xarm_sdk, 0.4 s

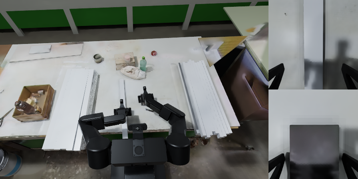R 558 -98 11, 43 5 -90, 13 -99 1, 97. L 393 110 74, 38 1 -93, 5 -100 0, 97. Camera -156 16 1273, 55 -1 -84, -4 -100 -2
right.set_servo_cartesian([558.0, -97.6, 10.6, 179.5, -25.4, 7.4])
right.set_gripper_position(826)
left.set_servo_cartesian([393.0, 109.5, 74.1, 179.7, -22.2, 2.9])
left.set_gripper_position(825)

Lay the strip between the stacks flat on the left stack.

right.set_servo_cartesian([550.4, -97.8, 39.8, 179.7, -25.1, 7.4])
right.set_gripper_position(835)
left.set_servo_cartesian([393.1, 109.5, 74.1, 179.7, -22.2, 3.0])
left.set_gripper_position(828)
